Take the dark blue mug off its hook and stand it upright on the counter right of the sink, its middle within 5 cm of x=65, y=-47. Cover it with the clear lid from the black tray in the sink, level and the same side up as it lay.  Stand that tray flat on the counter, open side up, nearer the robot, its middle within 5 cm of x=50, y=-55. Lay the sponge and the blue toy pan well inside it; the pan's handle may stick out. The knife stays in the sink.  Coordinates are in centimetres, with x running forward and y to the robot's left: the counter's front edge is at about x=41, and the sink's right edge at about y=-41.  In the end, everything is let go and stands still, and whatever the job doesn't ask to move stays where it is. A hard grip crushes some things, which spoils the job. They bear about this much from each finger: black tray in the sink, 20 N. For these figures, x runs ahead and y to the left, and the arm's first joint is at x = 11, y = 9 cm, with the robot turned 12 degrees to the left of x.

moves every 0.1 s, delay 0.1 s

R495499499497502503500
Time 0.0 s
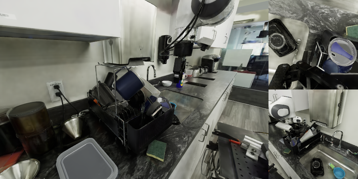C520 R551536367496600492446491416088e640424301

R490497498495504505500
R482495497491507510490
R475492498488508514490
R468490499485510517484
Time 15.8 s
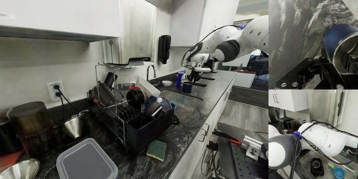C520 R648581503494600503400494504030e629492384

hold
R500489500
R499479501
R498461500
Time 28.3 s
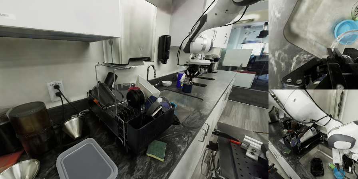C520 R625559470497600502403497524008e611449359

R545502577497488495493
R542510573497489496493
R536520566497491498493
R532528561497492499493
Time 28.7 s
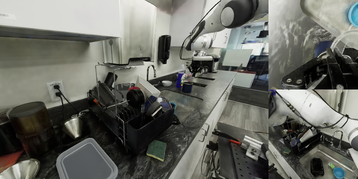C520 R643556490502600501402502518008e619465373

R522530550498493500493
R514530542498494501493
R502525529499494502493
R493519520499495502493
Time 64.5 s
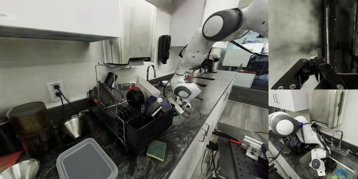C520 R566628443451581533448443564044e597475372

R481475511510500510500
R481477512510500510500
R481478512510499510500
R481480512510499510500
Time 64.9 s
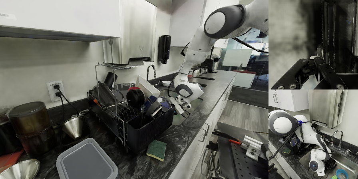C520 R564623445447575539453435560044e598473371

R481482512510500510500
R480482513510500509500
R480483512510500509500
R481485512510500508500
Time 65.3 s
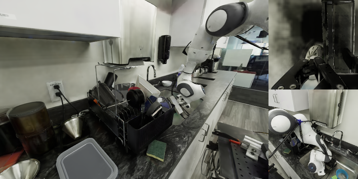C520 R560617450441565547460425553044e599471371

R483487510509500507500
R485489508508500505494
R487490507506501504494
R488491506506501503500
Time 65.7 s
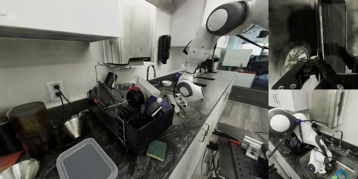C520 R554611455436554554467417545038e599470370

R489492505505501503500
R489494504505500502500
R489496504504500502500
R488496505504500502494
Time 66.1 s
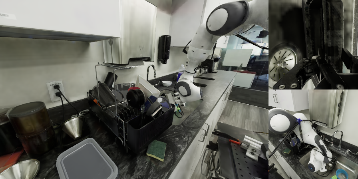C520 R551607459435548559471413540037e599471370

R487496506504500502494
R488498505503500501500
R489501503502500501500
R490503502
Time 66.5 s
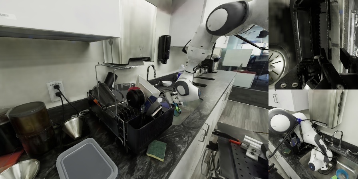C520 R548604462434544561474411536032e599471370

R493506499
R494507498500499499500e501505503
R494507498501499499500e501505503
R494506499
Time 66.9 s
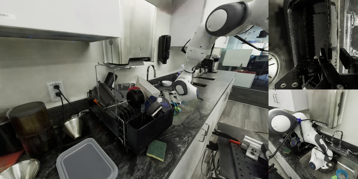C520 R545602464434542562474409534032e598471371

R496506501500500500500
R498507499
R499508497
R500509495
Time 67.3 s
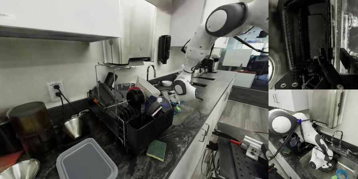C520 R544602465433541562475409533032e599472371

R501509494
R501509494
R501508495
R501506496
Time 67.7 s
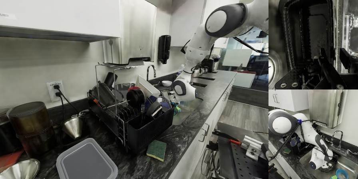C520 R544603464433542562475409534032e599473371

R501503498
hold
hold
hold
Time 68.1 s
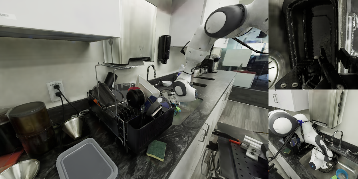C520 R544604464433542562475409534032e598473371

R498498502
R497497504
R495496506
R494496506
R494497506
R495497504
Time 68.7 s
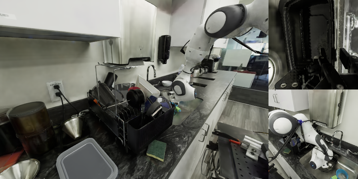C520 R543603466433541562475409533032e598473371

R497498502
R498499501499501499481
R498500500499500499481e503499501
R498500499499500499484e503499501
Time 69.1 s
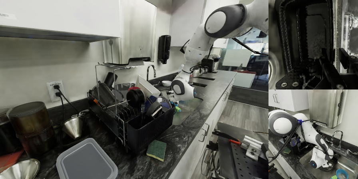C520 R543602467434542562474409533019e598473371

R499500499499500500495
R500501498
R500501498
R500501498
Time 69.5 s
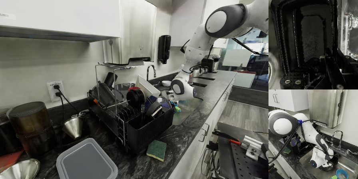C520 R542602467434542562475409534014e599473372

R500501498
R500501498
R500501498
R501501498
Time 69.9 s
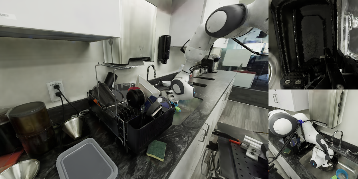C520 R542602467434542562475409534014e599473372

hold
hold
hold
hold
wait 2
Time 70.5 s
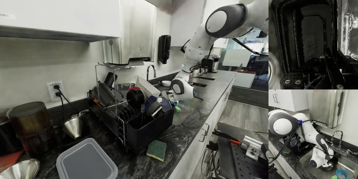C520 R542602467434542562474409534014e599473372

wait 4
R502493498499499498500
R504486497498498497500
R507477495497496495500
R509468496497495494500
R512459496497493492500
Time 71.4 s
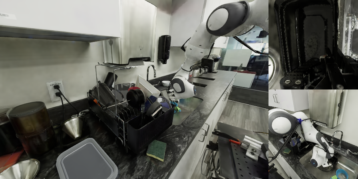C520 R545600465434550557466413536013e601468370

R514453496497492491500
R516451495497492491500
R517451493497492491500
R512463494498494494500
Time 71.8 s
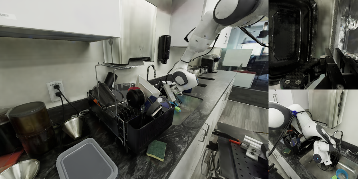C520 R550589464436560549453420536013e603461366

R505475495499497498500
R500485496
R497492496
R496494498
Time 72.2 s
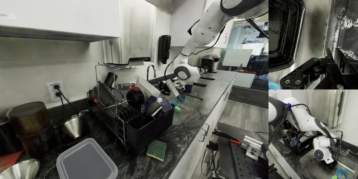C520 R552586463437562547450421536013e604456364

R495493500
R495492501
R495492501
R495494500
